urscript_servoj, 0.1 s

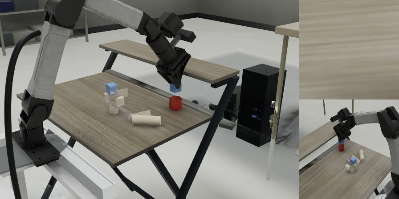R joints -7 111 84 -24 -3 -4, 478 -53 89, 63 -2 -77, -4 -100 0, 24. Camera -283 -874 502, 58 72 -39, 78 -62 0
servoj([-0.1232, 1.9382, 1.4697, -0.4174, -0.0545, -0.0668])
rq_move(173)

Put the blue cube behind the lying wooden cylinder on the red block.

servoj([-0.1298, 1.9537, 1.4767, -0.4148, -0.0736, -0.0895])
rq_move(255)
